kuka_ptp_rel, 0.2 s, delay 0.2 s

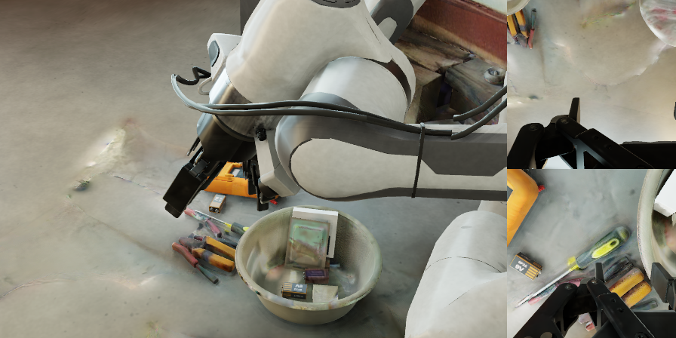R joints 19 6 9 -137 -5 143 -18, 438 -25 124, 1 -3 -100, -75 66 -2, 50. L joints 2 -64 9 -160 2 125 5, 346 319 402, 49 -1 -87, -2 100 -3, 87. Camera -38 843 896, 40 -71 -58, -87 -49 0

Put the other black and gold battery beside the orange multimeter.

R: PTP_REL {A1 1.98, A2 -0.99, A3 1.59, A4 -1.36, A5 -0.17, A6 0.14, A7 8.85}
R: GRIP(50.1)
